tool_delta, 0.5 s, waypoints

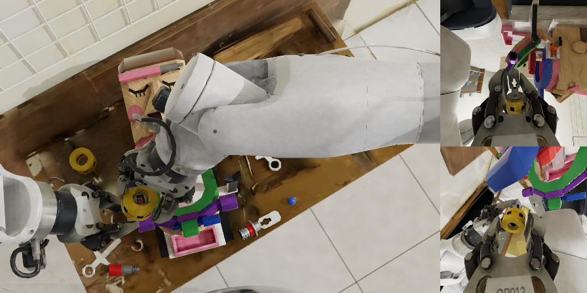R -109 793 139, -45 86 -24, 86 34 -37, 51. L -137 850 119, 60 80 5, -22 10 97, 22. Camera 1114, 0 97 26, 100 0 0

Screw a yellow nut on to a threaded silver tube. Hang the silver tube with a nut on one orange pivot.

R500508500497503582498 L498499501500499500486
